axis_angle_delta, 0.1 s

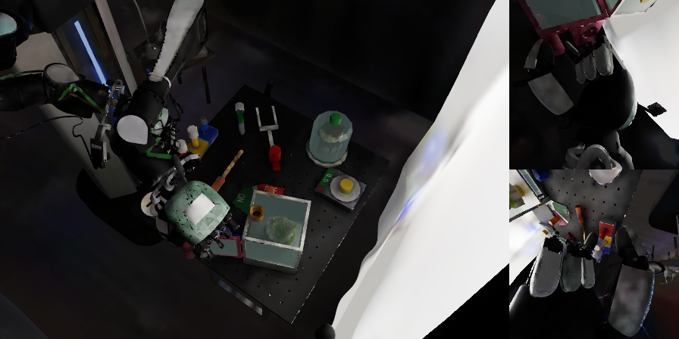R 254 -124 119, -12 24 -96, -86 -50 -2, 34, tips 42 103 68, 45 43 74, 24 75 5, 38 75 -8, 53 71 -22. L 478 -258 165, 2 -56 -83, 100 3 0, 21, tips 22 -95 74, 22 -47 76, 16 -73 12, 32 -74 0, 49 -73 -10. Camera 724 -396 902, -28 41 -87, 82 57 0

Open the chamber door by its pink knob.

right rotation: -0.41 0.77 0.48 0.1; gripper: 4.0; thumb: 0.0 0.0 0.0; index: 0.0 0.0 0.0
left position: 0.0 0.0 0.0; rotation: 0.47 -0.88 -0.10 0.1; gripper: 0.0; thumb: 0.0 0.0 0.0; index: 0.0 0.0 0.0
